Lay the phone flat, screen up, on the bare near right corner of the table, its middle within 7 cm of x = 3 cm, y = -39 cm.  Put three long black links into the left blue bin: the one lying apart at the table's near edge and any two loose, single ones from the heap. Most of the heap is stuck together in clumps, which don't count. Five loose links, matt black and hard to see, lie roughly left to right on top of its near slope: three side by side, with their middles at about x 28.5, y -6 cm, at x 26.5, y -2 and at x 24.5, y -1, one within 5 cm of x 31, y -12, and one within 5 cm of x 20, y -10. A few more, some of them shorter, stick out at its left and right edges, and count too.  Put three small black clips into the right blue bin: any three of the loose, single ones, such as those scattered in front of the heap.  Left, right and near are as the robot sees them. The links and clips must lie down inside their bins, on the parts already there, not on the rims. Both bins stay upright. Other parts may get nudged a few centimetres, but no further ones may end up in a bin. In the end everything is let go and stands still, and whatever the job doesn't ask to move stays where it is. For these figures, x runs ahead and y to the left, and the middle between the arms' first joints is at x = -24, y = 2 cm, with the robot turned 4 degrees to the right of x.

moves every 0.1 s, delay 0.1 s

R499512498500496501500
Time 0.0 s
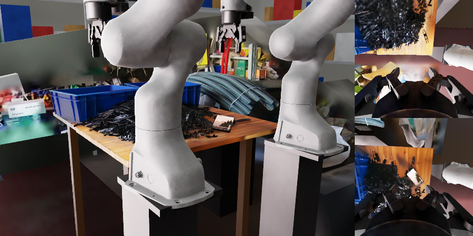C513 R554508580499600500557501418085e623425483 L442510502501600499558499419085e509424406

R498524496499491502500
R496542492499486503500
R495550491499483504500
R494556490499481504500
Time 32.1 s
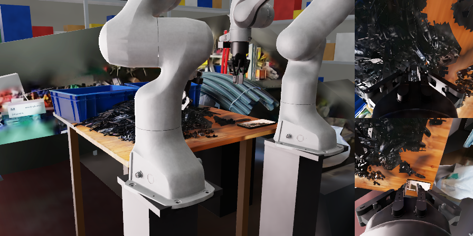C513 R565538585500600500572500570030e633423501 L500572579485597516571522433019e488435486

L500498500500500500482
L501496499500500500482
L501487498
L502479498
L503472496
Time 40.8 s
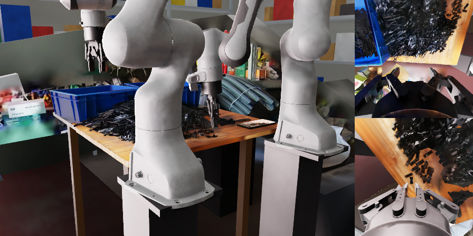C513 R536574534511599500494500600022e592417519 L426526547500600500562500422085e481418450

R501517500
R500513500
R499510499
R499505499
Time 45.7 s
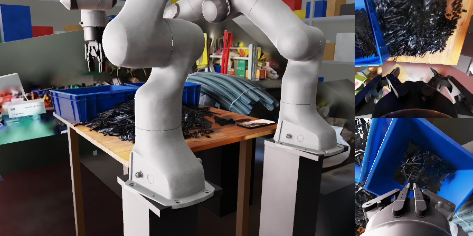C513 R479549664496600506552497585010e548464563 L426526547500600500562500422085e481418450

R494544507
R497535504
R496527503
R496517501
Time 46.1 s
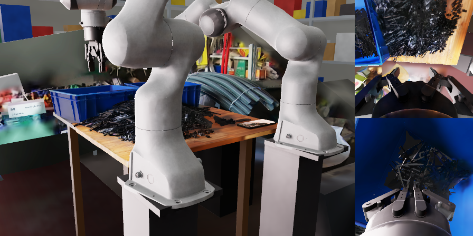C513 R477567666496600506553497585010e546475567 L426526547500600500562500422085e481418450

R497514501
R498508501
R498502500
R498498500500499500514
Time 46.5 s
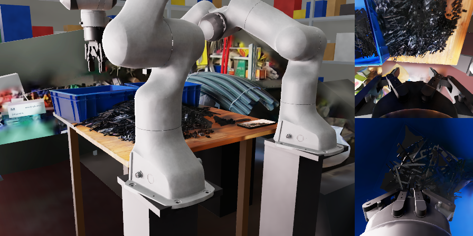C513 R477571667496600506552497585010e546478568 L426526547500600500562500422085e481418450

R499499499500499500512
R499500499500499500512
hold
hold
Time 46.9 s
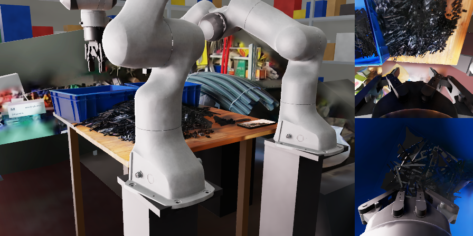C513 R476571666496600506552497585022e546477568 L426526547500600500562500422085e481418450

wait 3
R501486499
R501472498
R503450495
R505441493
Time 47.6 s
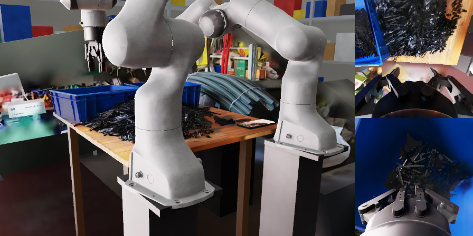C513 R476560666495600506552498586022e547471565 L426526547500600500562500422085e481418450

R509442480499502499500
R512449469499503499500
R516470450499505499500
R519486440500507499500
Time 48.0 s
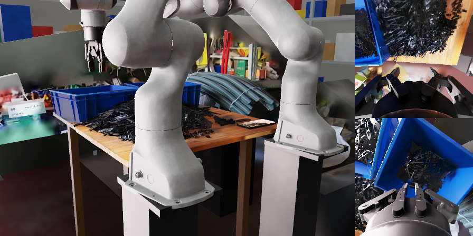C513 R480538654495600504555499583022e551452555 L426526547500600500562500422085e481418450

R522501434500507499500
R522502436500506499500e530455464
R523502438500506499500e534462470
R525504441500507499500
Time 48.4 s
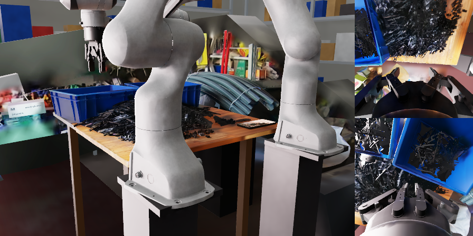C513 R489539627497600503563499578022e561433540 L426526547500600500562500422085e481418450

R525510440499508500500
R525513440500509499500
R526513441500508499500
R526512441500507499500
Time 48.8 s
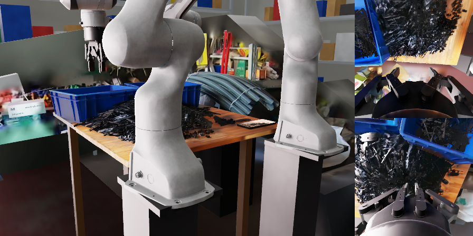C513 R499544602499600502572499569022e575423530 L426526547500600500562500422085e481418450

R525512442500508500500
R526513443500508500500
R525514441500507500500
R525513442499508499500
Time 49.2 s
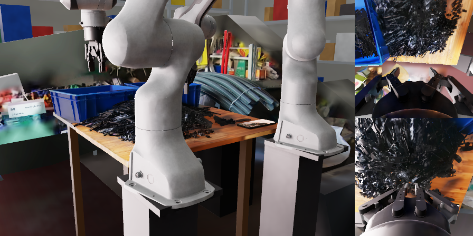C513 R510550577500600500579500561022e589418524 L426526547500600500562500422085e481418450

R524513442499509499500
R524513443499509500500
R523517443500507500500
R523521443500506500500
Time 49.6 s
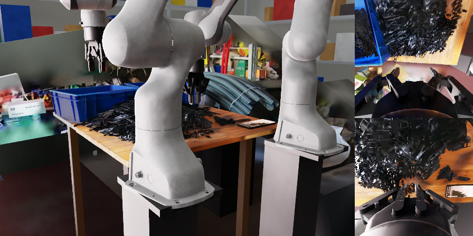C513 R521556552501600498586500551022e599417519 L426526547500600500562500422085e481418450

R520524449501504500500
R518525453
R513520466500501500500
R508515476
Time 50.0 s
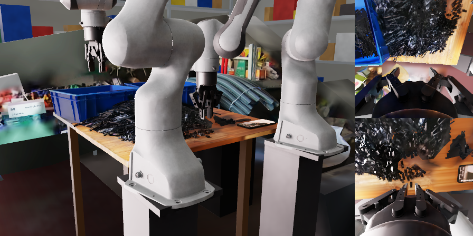C513 R529565534501600499588500548022e602416517 L426526547500600500562500422085e481418450

R501507492
R499502498
hold
hold
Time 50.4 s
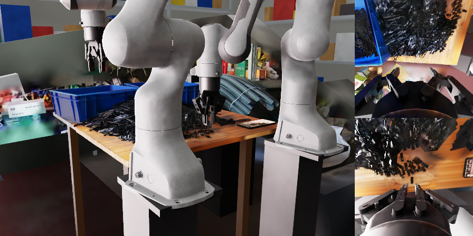C513 R530568530501600498588500547022e598416517 L426526547500600500562500422085e481418450

R500508501
R500516501
R500522501
R498521500
R497515500
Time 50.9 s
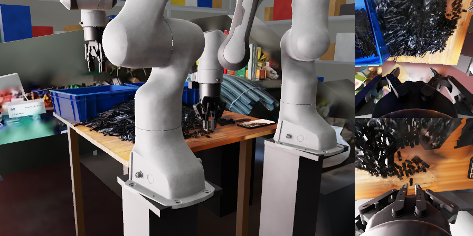C513 R531574530501600498588500547022e590417517 L426526547500600500562500422085e481418450

R498512500
R499509500
R499508500
R498506500
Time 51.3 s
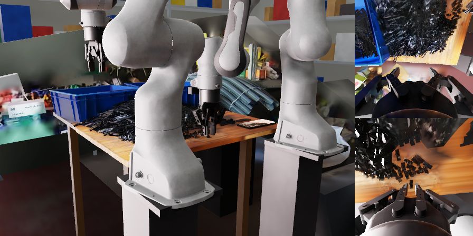C513 R531579530501600498588500547022e581419517 L426526547500600500562500422085e481418450

R498504500
R499502500
hold
R499501500500499500478
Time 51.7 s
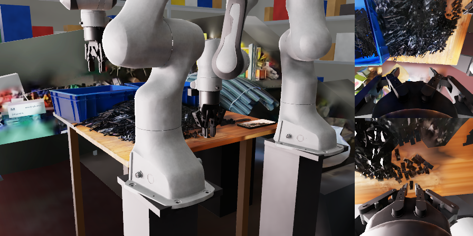C513 R530580530501600498588500547022e579420517 L426526547500600500562500422085e481418450

R499500500500499500478
R499500500500500500482
R499500500500500500491
R500498500500500500491
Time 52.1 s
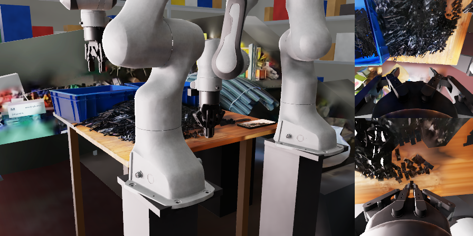C513 R530580530501600498588500548009e579420517 L426526547500600500562500422085e481418450

R500495500500500500491
R500487500
R501480500
R502473500
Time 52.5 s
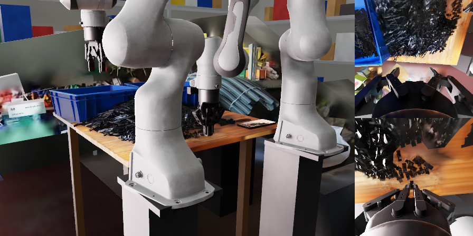C513 R530576530501600498588500548009e586418517 L426526547500600500562500422085e481418450

R502472500
R501483500
R501495499
R502503499
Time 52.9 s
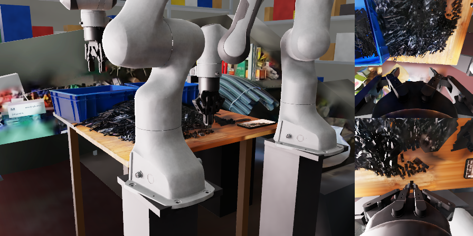C513 R530569530501600498588500547009e598416517 L426526547500600500562500422085e481418450

hold
hold
hold
hold
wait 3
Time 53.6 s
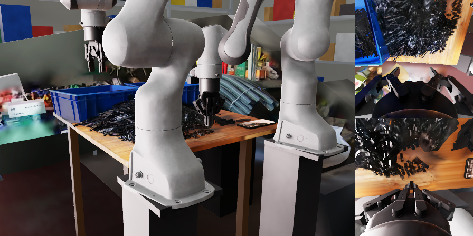C513 R530569530501600498588500548009e598416517 L426526547500600500562500422085e481418450

R495492511
R489484523
R480474541501499501491
R477470550
R475471555
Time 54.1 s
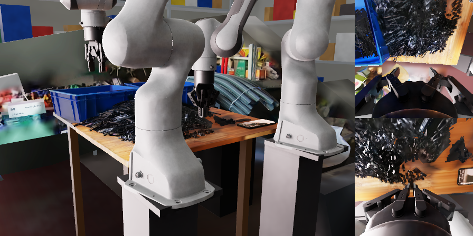C513 R523560544499600500588501548009e600416518 L426526547500600500562500422085e481418450

R473473556500499499491
R471480558501498500491
R470485558
R470487560501499500491
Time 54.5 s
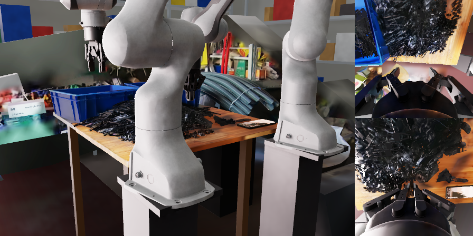C513 R511550568499600501587501549009e594417522 L426526547500600500562500422085e481418450

R469487561
R469488560500498500491
R469489560
R469488561500499501491
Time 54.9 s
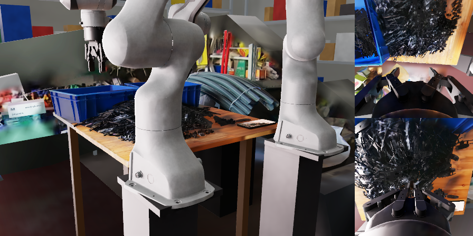C513 R500545590498600502586500550009e581421526 L426526547500600500562500422085e481418450

R469488561501499501491
R470490560
R470492561500498500491
R470494563
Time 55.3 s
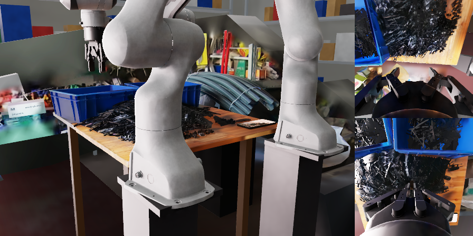C513 R488539615497600504586500551009e566429534 L426526547500600500562500422085e481418450

R471497564500499501491
R473501564e474543543
R474503565500498501491e478551547
R479514559
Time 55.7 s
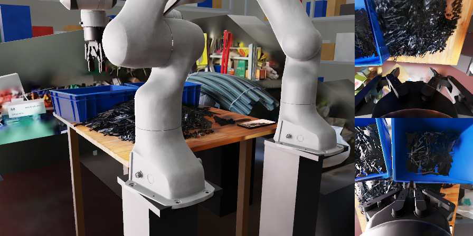C513 R477538641496600505585501553009e553444548 L426526547500600500562500422085e481418450

R480523550500498501491
R483537530
R488542520
R494545510
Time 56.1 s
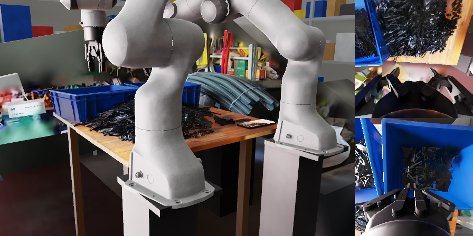C513 R470551660496600505584501554009e547467563 L426526547500600500562500422085e481418450

R494546507
R496539504
R497530503
R498519502
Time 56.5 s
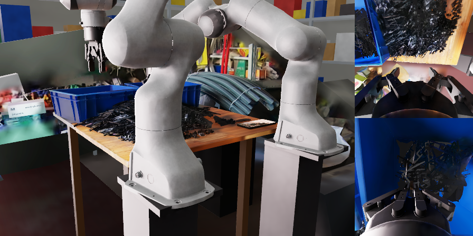C513 R469567661496600505584501554009e545477566 L426526547500600500562500422085e481418450

R499516501
R499511501
R499505501
R499501501500500500514
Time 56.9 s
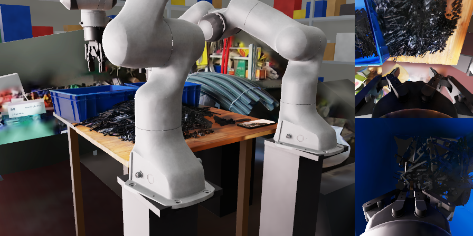C513 R469571662496600505584501554009e544480567 L426526547500600500562500422085e481418450

R499501500500500500511
R500503500500500500511
R500503501
R500502501
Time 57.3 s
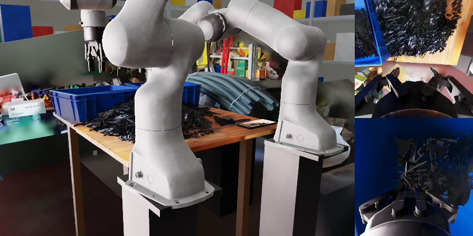C513 R469571662496600505584501554020e544480567 L426526547500600500562500422085e481418450

hold
hold
hold
hold
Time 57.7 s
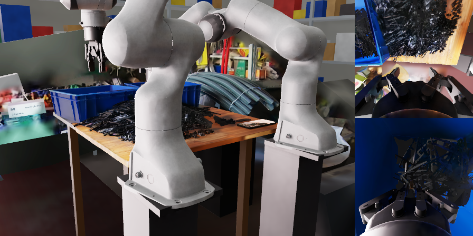C513 R469571662495600506584501554020e545478567 L426526547500600500562500422085e481418450

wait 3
R501486499
R502471497
R503449494
R505438491
R509442477
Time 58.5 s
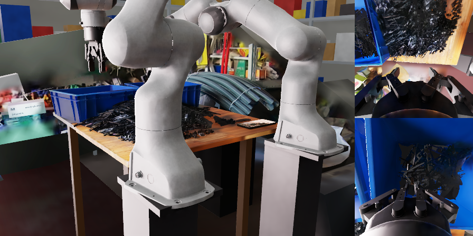C513 R469553661495600506584501554020e546468563 L426526547500600500562500422085e481418450

R513450463
R517473443499499499500
R518489435
R521504433500499499500
